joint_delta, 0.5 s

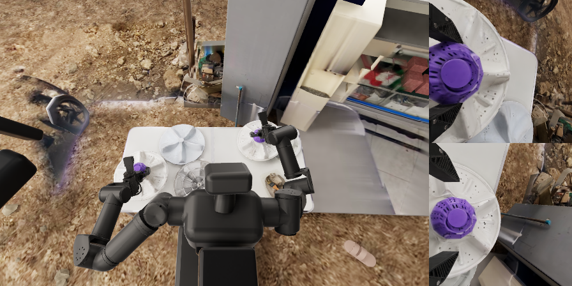R joints -33 -28 17 -98 -42 81 -16, 594 -253 157, 59 3 -81, 26 -95 15, 108. L joints 55 45 39 -131 76 41 27, 307 469 139, 62 15 -77, 23 -97 0, 92. Camera -171 41 1383, 48 0 -88, 3 -100 2

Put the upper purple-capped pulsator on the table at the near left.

R490488528528487469494500 L473491414574424437457459
